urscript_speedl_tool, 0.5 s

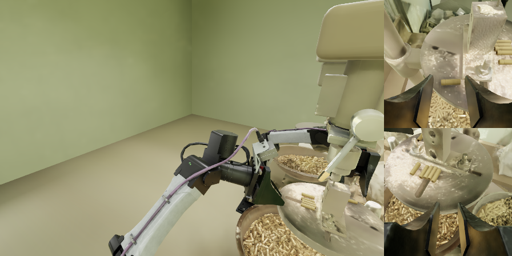R 228 334 369, 96 18 -20, -20 -1 -98, 25. L 462 341 409, -49 13 -86, -87 5 50, 46. Camera 799, 0 36 93, 100 0 0

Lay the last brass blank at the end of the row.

speedl(in_tool([0.000, -0.001, 0.001, 0.00, 0.00, 0.00]), a=5) # right
rq_move(179) # right
speedl(in_tool([-0.001, 0.000, 0.000, -0.01, -0.01, 0.00]), a=5) # left
rq_move(124) # left
